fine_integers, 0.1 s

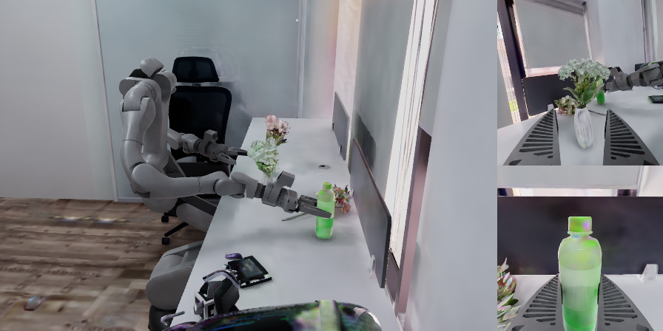R 711 -291 108, 97 0 -26, 0 -100 0, 66. L 348 89 165, 84 -54 -2, -54 -83 -14, 88. Camera 590 -1761 809, -10 93 -34, 99 11 0
71124,-29114,10768,-24928,16,-19104,6595,34831,8905,16491,19186,-7167,19701,8839

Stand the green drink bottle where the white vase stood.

71138,-29014,10788,-24848,0,-19209,8976,34831,8922,16470,19188,-7164,19706,9036
